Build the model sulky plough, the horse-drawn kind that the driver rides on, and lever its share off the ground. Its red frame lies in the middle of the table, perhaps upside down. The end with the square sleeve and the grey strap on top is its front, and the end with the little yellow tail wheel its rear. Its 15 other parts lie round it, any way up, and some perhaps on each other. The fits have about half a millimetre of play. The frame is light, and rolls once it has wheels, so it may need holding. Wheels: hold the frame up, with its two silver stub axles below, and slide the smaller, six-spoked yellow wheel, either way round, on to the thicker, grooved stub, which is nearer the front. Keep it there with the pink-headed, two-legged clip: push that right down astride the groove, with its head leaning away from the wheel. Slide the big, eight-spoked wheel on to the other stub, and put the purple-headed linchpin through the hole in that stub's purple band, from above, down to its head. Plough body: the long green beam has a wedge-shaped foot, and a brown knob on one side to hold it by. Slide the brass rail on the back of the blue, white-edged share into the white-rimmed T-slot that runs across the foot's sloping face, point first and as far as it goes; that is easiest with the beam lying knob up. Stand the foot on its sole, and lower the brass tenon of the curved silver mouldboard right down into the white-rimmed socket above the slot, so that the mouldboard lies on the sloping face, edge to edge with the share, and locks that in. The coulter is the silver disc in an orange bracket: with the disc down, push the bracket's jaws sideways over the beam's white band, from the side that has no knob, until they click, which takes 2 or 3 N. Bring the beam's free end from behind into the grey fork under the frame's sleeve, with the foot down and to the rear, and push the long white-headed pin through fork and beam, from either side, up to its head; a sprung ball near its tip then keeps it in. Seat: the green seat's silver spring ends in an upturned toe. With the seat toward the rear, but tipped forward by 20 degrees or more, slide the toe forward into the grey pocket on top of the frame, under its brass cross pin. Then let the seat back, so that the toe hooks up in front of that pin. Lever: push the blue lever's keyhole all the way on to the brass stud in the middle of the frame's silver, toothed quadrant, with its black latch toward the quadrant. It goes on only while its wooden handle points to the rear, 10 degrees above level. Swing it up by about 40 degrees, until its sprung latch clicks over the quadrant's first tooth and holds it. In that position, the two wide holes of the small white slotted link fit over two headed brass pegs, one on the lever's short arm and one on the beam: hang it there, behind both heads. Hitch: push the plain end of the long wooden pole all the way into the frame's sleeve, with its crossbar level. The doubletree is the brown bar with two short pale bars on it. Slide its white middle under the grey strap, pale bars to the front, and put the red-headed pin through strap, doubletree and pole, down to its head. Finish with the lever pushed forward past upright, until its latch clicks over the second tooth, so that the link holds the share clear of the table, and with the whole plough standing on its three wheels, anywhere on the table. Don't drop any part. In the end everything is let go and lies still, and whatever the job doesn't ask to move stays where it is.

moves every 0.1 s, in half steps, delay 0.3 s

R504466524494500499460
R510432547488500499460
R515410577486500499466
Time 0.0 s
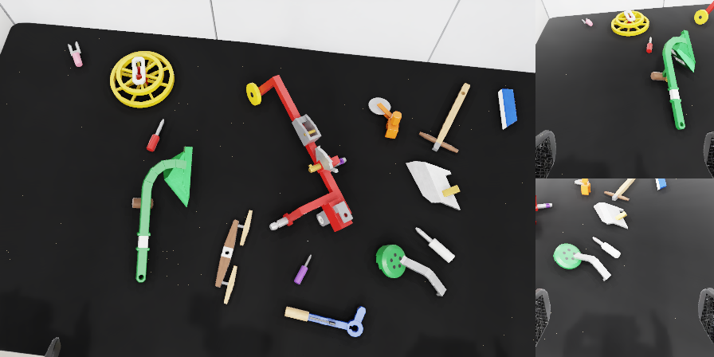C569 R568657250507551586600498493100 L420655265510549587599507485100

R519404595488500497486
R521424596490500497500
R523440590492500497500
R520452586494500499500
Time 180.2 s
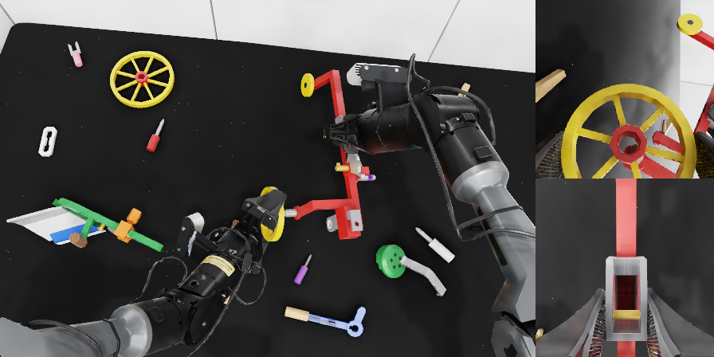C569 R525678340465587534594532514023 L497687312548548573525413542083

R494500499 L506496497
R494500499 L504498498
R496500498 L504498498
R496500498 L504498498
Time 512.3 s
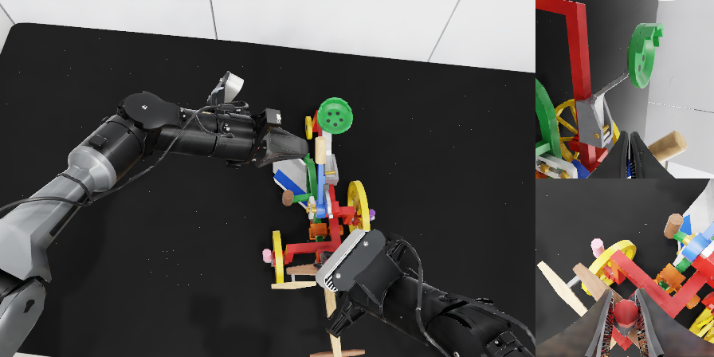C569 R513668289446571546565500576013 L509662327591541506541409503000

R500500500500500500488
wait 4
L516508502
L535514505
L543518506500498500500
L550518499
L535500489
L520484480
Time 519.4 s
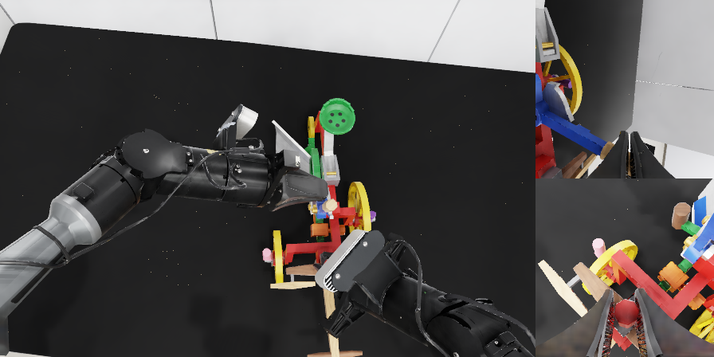C569 R513668288446571546565500576013 L513650308591541504540409503000

L488498523504494500500
L490498523504494502500
L490500523504492502500
L490498525504492500500
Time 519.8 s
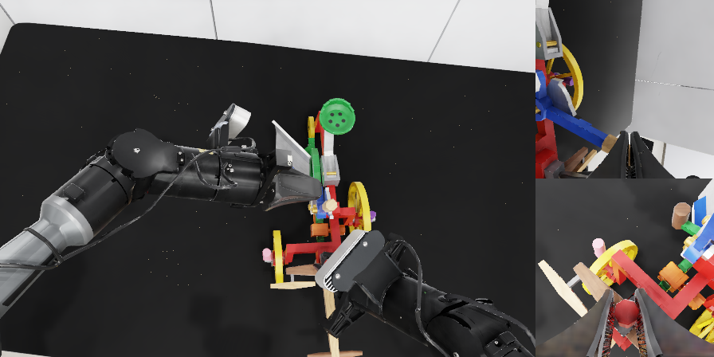C569 R513668288446571546565500576013 L511649307591540504540409503000

L492496523504492500500
L496496518504494500500
L499496512
L501496508
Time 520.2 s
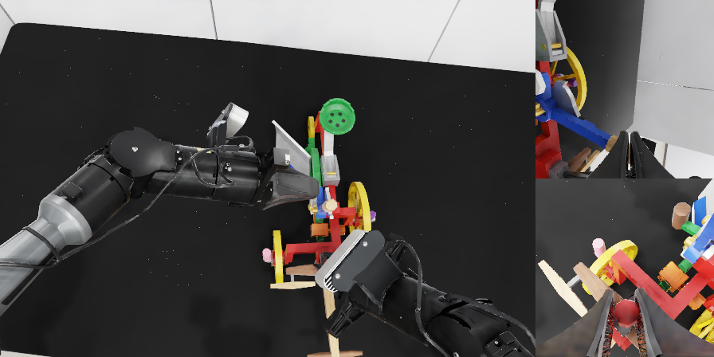C569 R513668288446571546565500576013 L510649308591541504541409503000

L500496504
L500496502
hold
hold
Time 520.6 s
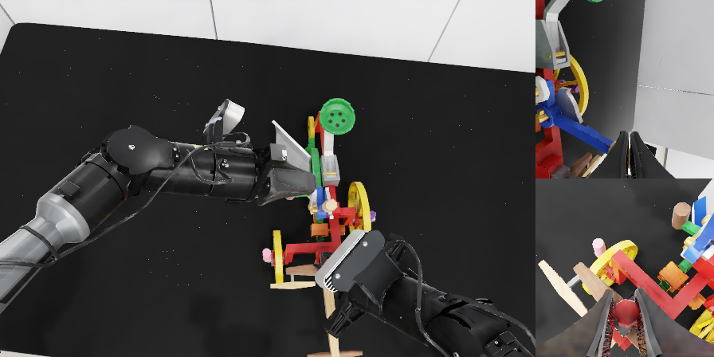C569 R513668288446571546565500576013 L510649310591541506541409503000

hold
hold
R500500500498500500514 L500500500500500500525
R500500500500500500514 L500500500500500500525
R500500500500500500510 L500500500500500500517
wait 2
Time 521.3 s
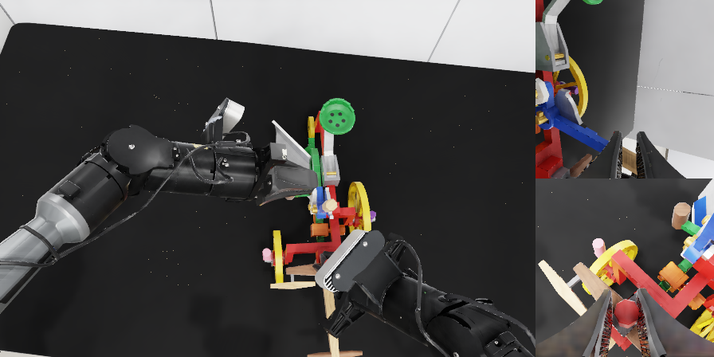C569 R513668288446571546565500576020 L510649310591541507541409503016

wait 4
R509488493 L490488499
R517474486 L478476498
R528454475 L470466497
R535438469 L465464493
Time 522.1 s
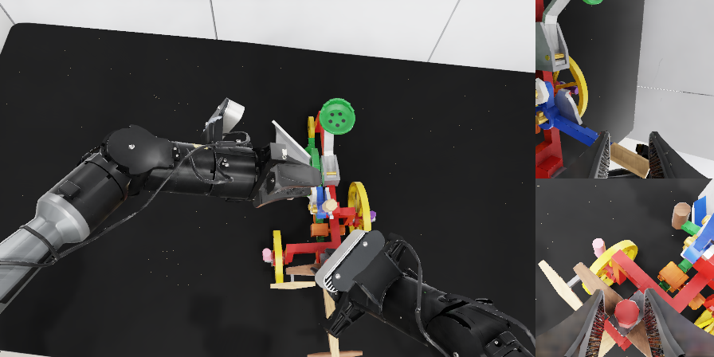C569 R513668288446571546565500576025 L510649310591541507541409503025

R539426466 L467470489
R535426469 L473476486496504502500
R532432473 L477482488496504502500
R520456480 L485490489496504502500
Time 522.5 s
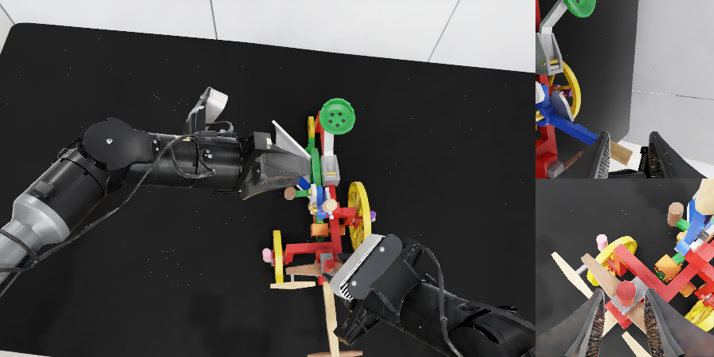C569 R516663286446571546565500576025 L506644311591540509540408502025

R518464482 L487492489
R517466484 L489494489
R517464484 L489494491
R515466487 L489496491
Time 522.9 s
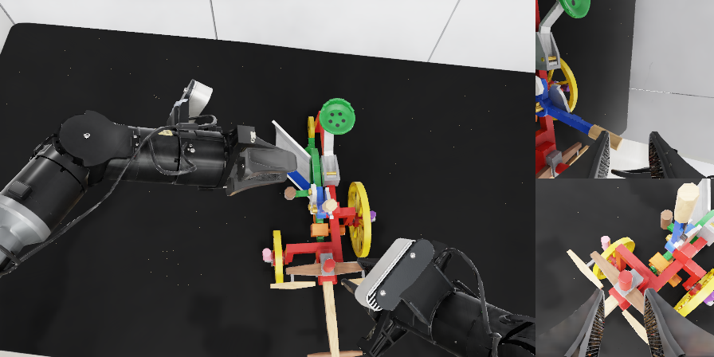C569 R521652282446571546564500577025 L502639311591540509540408502025

R513472489 L491498491
R513474489 L493498491
R513476489 L493498491
R511476489 L493498493
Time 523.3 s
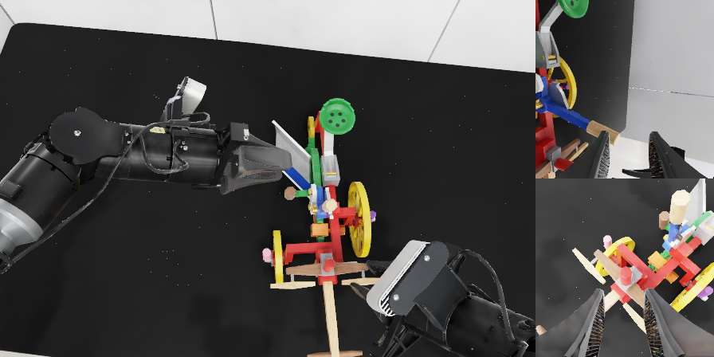C569 R523648280446571545564500577025 L500637311591540509540408502025

R511476491 L493498493
R509480491 L495500492
R507486493 L497502490
R505490493 L497504490
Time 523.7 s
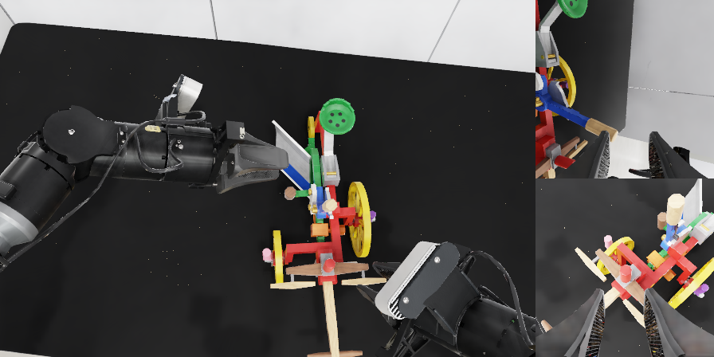C569 R524645279446571545564500577025 L499636311591540509540408502025

R504490496 L497506492
R504490496 L499506492
R504492496 L499506492
R504494496 L499506492
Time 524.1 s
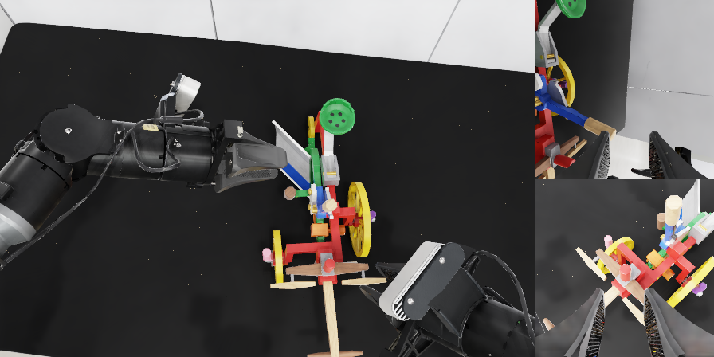C569 R525644279446571545564500577025 L499636311591540509540408502025

R502496498 L500504496
hold
hold
hold
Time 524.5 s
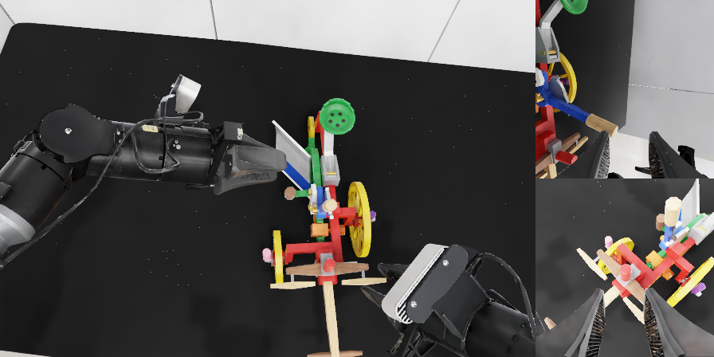C569 R525643278446571546564500576025 L499636310591540508540409502025

hold
hold
hold
hold
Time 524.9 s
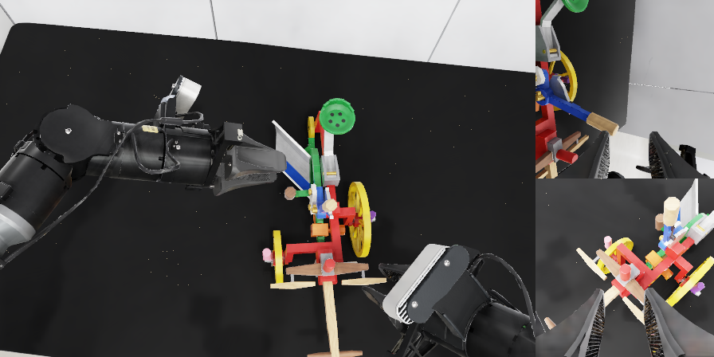C569 R525643278446571546565500576025 L498636310591541507541409502025

hold
hold
hold
hold
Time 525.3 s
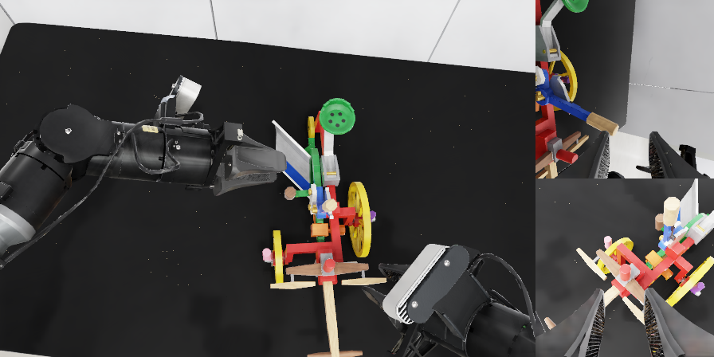C569 R525643278446571546565500576025 L498636310591541507541409502025

hold
hold
hold
hold
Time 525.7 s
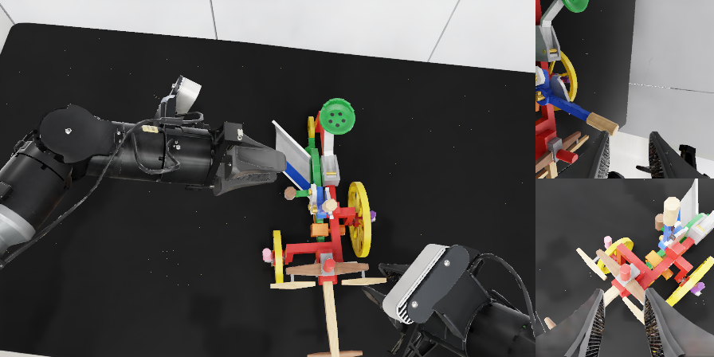C569 R525643278446571546565500576025 L498636310591541507541409502025

done
